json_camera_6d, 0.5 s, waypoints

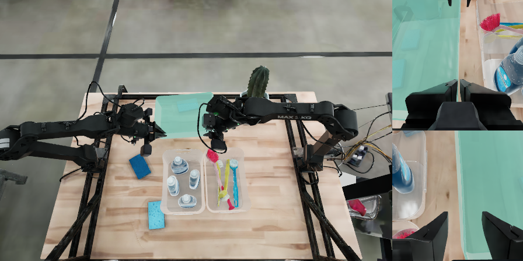R 39 1 824, -56 26 79, 1 -95 32, 29. L -127 15 842, 77 16 61, 6 94 -33, 2. Camera 928, -1 -42 -91
{"right": {"position": [0.039, 0.001, 0.824], "rotation": [-0.829, -0.186, -0.527, 0.010, -0.948, 0.319], "gripper": 0.029}, "left": {"position": [-0.127, 0.015, 0.842], "rotation": [0.629, -0.297, -0.718, 0.063, 0.941, -0.334], "gripper": 0.002}}

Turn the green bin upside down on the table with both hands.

{"right": {"position": [0.038, 0.004, 0.827], "rotation": [-0.827, -0.188, -0.529, 0.008, -0.946, 0.324], "gripper": 0.000}, "left": {"position": [-0.127, 0.015, 0.843], "rotation": [0.628, -0.296, -0.720, 0.064, 0.941, -0.331], "gripper": 0.000}}
